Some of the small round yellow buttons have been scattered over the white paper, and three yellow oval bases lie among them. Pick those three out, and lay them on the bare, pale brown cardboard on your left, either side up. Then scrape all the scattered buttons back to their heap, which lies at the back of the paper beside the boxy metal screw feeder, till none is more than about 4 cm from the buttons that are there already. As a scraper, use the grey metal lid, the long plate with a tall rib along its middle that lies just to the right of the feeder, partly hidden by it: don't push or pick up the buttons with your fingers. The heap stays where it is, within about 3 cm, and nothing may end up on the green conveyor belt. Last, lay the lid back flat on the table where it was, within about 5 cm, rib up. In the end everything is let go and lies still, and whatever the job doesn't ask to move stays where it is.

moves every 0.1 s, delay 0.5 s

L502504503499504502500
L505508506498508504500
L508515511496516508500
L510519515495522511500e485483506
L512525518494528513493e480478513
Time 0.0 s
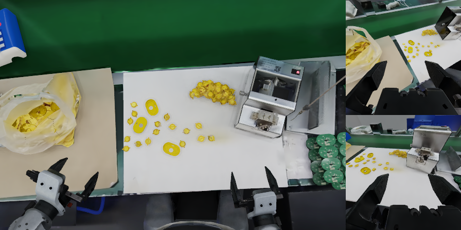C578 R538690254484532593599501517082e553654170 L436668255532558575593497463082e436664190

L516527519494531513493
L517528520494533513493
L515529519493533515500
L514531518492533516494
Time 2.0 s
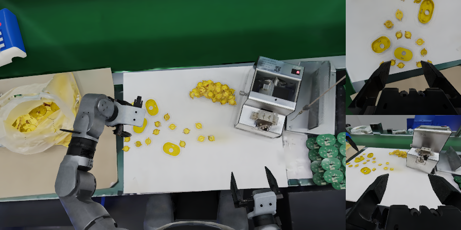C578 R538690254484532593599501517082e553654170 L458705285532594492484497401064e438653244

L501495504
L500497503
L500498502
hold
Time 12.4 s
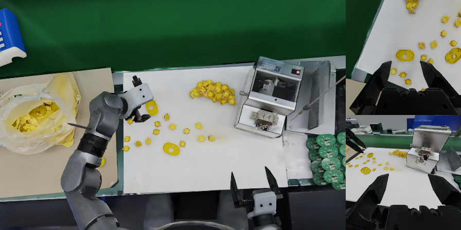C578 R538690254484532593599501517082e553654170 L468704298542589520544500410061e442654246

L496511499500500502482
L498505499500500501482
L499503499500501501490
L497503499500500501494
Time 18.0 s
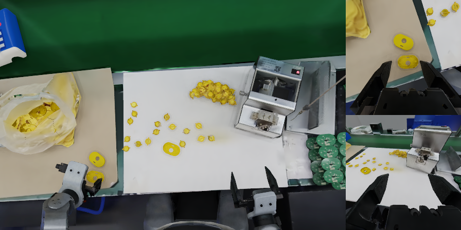C578 R538690254484532593599501517082e553654170 L429705248511589544596501473061e430652187

L536503509499539499500
L535503507498540500500
L534504506497540500500
L534506503496540500495
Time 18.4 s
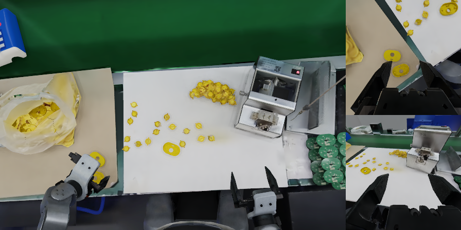C578 R538690254484532593599501517082e553654170 L439701252526589538582501443058e426646193

L533508502496539501495
L534510501495538502495
L535510503496536502500
L539512508496526503500
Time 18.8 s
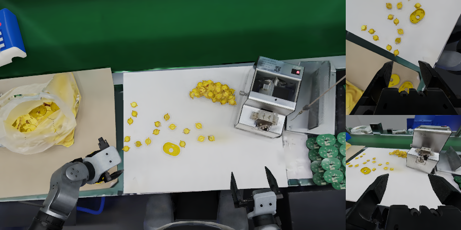C578 R538690254484532593599501517082e553654170 L452699259542588523544503410054e423644206

L543513512497517503500
L536511512498507503500
L525509510498502503500
L511506506
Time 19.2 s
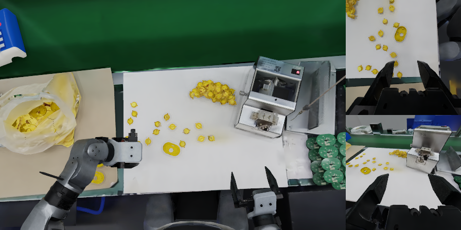C578 R538690254484532593599501517082e553654170 L466699263549587501496503400048e426650221

L505502504
L501499503e499495504
L502498503e499495504
L502497503
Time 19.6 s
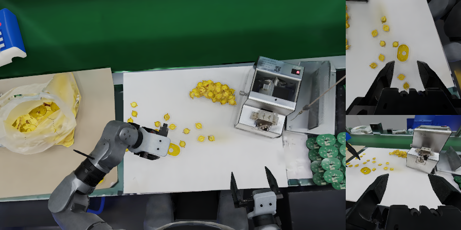C578 R538690254484532593599501517082e553654170 L481702267547587488476500403048e434658234

L502497502
L502497503
L501498502
hold
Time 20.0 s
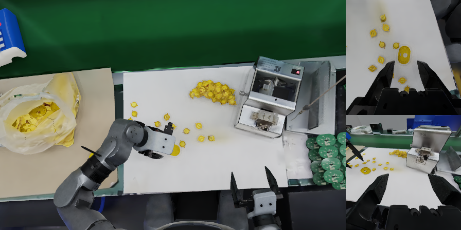C578 R538690254484532593599501517082e553654170 L482704267545588487476498403048e436659236

hold
hold
hold
L503506499
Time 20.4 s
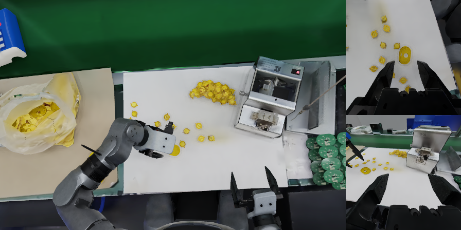C578 R538690254484532593599501517082e553654170 L483703268545588487476499403048e435658237

L507512498
L511520496
L512526495
L507524497
L502520499
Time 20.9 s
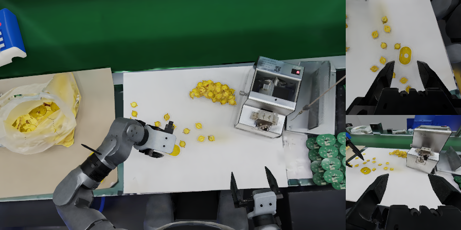C578 R538690254484532593599501517082e553654170 L483703268545588487475499403048e436658237

L500512500501500501479
L501506499501500501479
L501502499500501500489
L501502498500501500493
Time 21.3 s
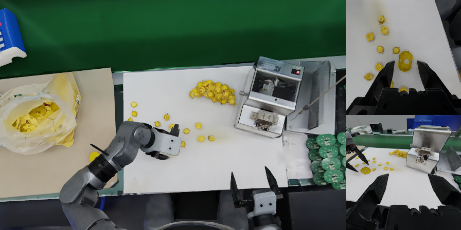C578 R538690254484532593599501517082e553654170 L487709267546588487476499403048e438661237

L501502498500501500493
L501502498500500500493
L501502498
L501502498
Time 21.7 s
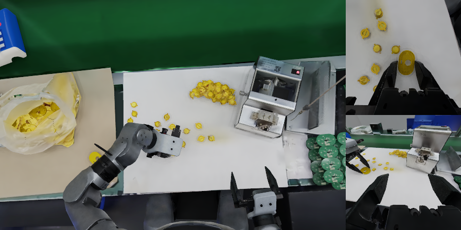C578 R538690254484532593599501517082e553654170 L487713267546588488476499403035e439663237

L501501498
L501501498
L501501498
L501501498
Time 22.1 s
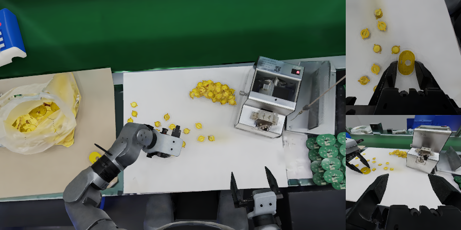C578 R538690254484532593599501517082e553654170 L487713267546588488476500403035e439663237

L501501498
L501501498
L501501498
L501501498
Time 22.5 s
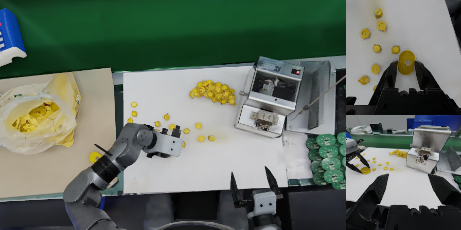C578 R538690254484532593599501517082e553654170 L487713267546588488476500403035e439663237

L501501498
L501501498
L501501498
R508499504498500501500 L501492498
R516498508497500502500 L501484498
R532496516494500504486 L492477497499497500490
R545494522491501505486 L483473499500492500490
R557493528488502507480 L466479494501483499490
R563492531486503508486 L453486489501476498490
R566496536484505508481 L442489489502469498490
R567499540482507508487 L440487492504467498490
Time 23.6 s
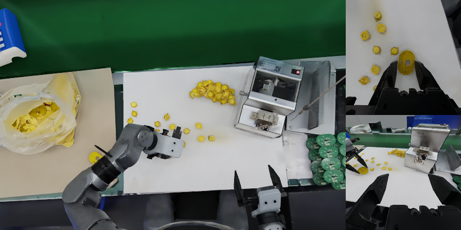C578 R541690255483534592598503517079e557654172 L487711266545589488476499403035e438662235

R562505545481510508492 L438486495505466498490
R559510549479513507500 L437484498507465498490
R550515546479514506500 L435484501508464499490
R545519540478514505500 L432484503508464500490e503490462
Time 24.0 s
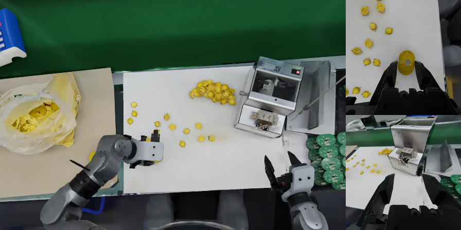C578 R558688266479546586598511517054e571654183 L472708260545589496500495400034e429656225

R534519525482512504500 L430484505508465501490e506501468
R529515516486510501500 L427488499506465501490
R520510504492506500500 L433493494503470502490
R511501502497504500500 L443498493502474501490
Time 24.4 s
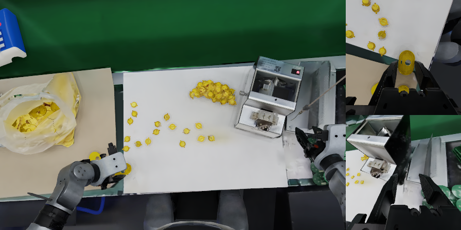C578 R577690284482563576598520507043e582651205 L449708251542590513543493410034e423645206

R507496501 L463508495501484501490
R505491505 L479517497501491500490
R505489507503501500500 L491520497500497500490
R505489507503501500500 L494519495
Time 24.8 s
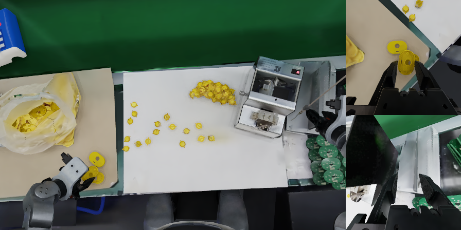C578 R586696295486576564597525492043e582649225 L425705249530589534577498436034e425644195

R504491505 L495511496498500501514
R503494503 L496504497499500501512
R502495502 L496500497499500501508
R501497502 L497499498
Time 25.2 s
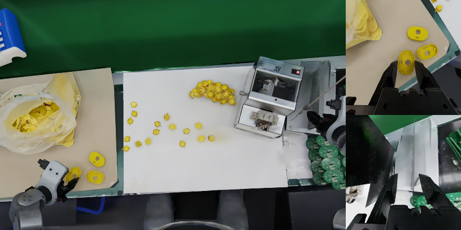C578 R587698293487578561596524490043e581649226 L415709248524588542587499451034e426647194

L497499498
L497499498
L497499499
L497499499
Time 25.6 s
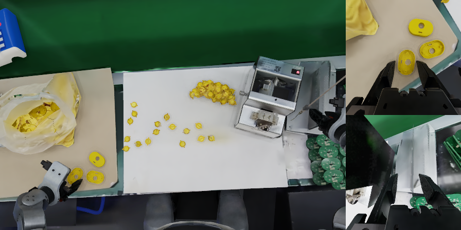C578 R588696295487577563596525489043e581649227 L414712248524588541588498452045e426650195

L498499500
hold
hold
hold
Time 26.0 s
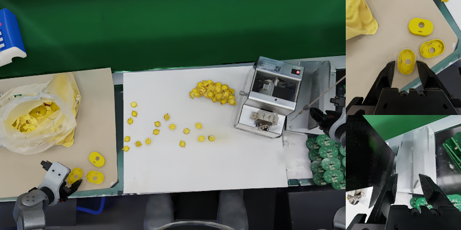C578 R588695295487577563596525489043e581649227 L414712247524588541587499452045e426650195

hold
R501505505502501499500 L500489500
R503509510503503499500 L500479500
R504517516504503499489 L499462494
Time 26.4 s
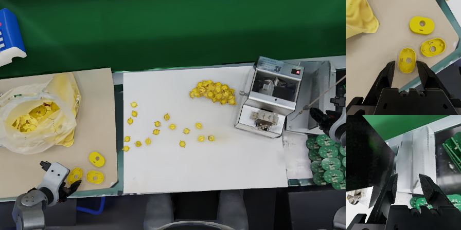C578 R588695295487577563596525489043e581649227 L414712247523588540588499452045e426649195

R505524519504503499489 L497450490
R504525514502502499486 L496453491503500499500
R505522507501501499491 L496461497505500499500
R503516501500500499494 L499478501504500499500
R501513500 L500490500
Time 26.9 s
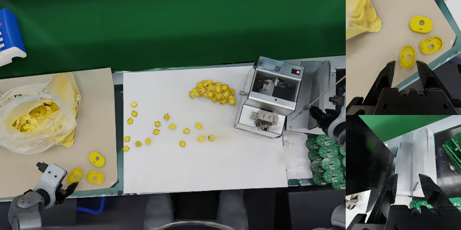C578 R588697297489575565596524488041e580650228 L412708245522590539588500452045e426646193

R499507501500499500477 L501497501
R498504501500499500477
R497502501500499500491
R497502500
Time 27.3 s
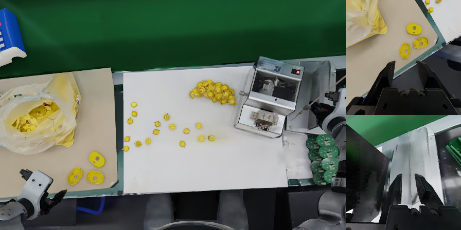C578 R590704302491573568596525486024e576653234 L410695241522589539588500452045e427638189

R497503500
R498502500
R498503500
R498503500
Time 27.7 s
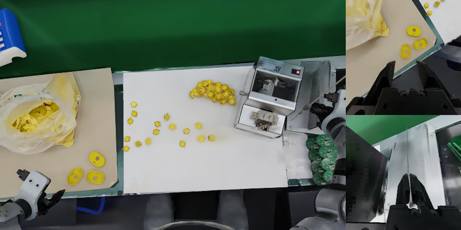C578 R590706302491573568596525486003e575654235 L410693241522589540588500452045e427637188

R498502500
R498502500
R498502500
R498502500
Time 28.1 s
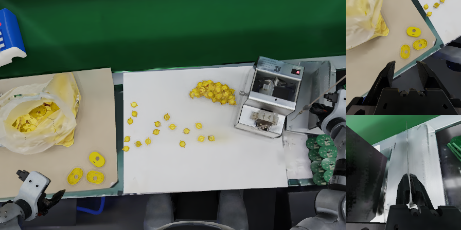C578 R590706302491573568596525486003e575654235 L411693241522589541588500452045e427638188

R498502500
R498502500
R498502500
R498502500
R498502500
R498502500
R498502500
R500496505502500499498
R501490510505499499498
R502479512508499499498
R503469513512500498498
R502459511515499499498
R500454512517498500498
R499455506517497501498
R500458501517496501498
R501459495517495502498
R500458494518494502498
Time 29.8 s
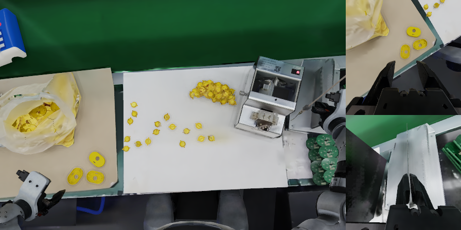C578 R592703303494570571597522487003e576654233 L411693241522589541588500452045e427638188

R499458490519493503498
R499456488520492503498
R497454485520491503498
R496453483520491502498
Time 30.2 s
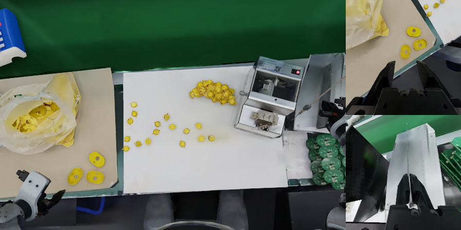C578 R592695301492561579597524492003e580653225 L411693241522589541588500452045e427638188

R490451479520490503498
R487450476520489503498
R473451474519486503498
R463452473518485503498
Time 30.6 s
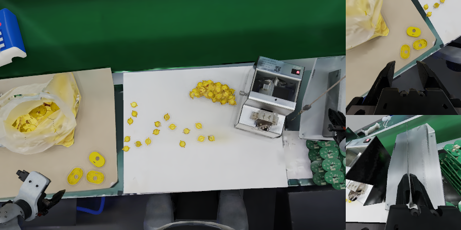C578 R593688293484550585596528502003e582652214 L411693241522589541588500452045e427638188

R447456474515482504498
R438460475512481504498
R429469478507479504498
R425477480503479505498
